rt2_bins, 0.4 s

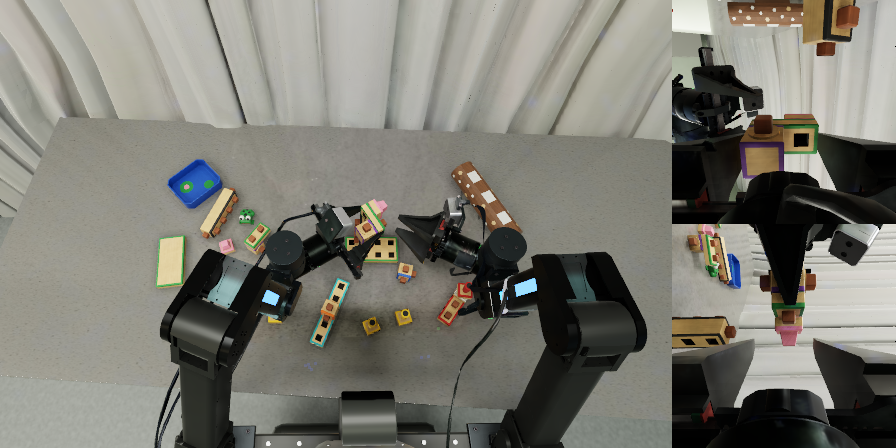R 388 -87 224, 47 88 -2, 3 0 100, 53. L 396 -24 229, 50 -87 -1, 87 50 1, 63. Camera 55 30 936, 43 1 -90, -1 -100 -2

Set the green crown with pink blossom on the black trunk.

0 128 128 128 128 128 128 94 128 128 128 128 128 128 185
